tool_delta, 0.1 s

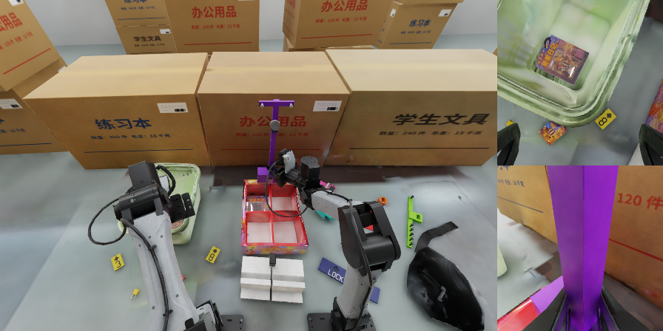R 81 629 579, -68 21 70, 72 5 69, 25. L -245 547 316, -17 89 42, 92 -1 39, 98. Camera 822, -2 73 68, 100 2 0

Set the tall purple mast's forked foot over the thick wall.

R490502502501500499481 L500500500500500500500
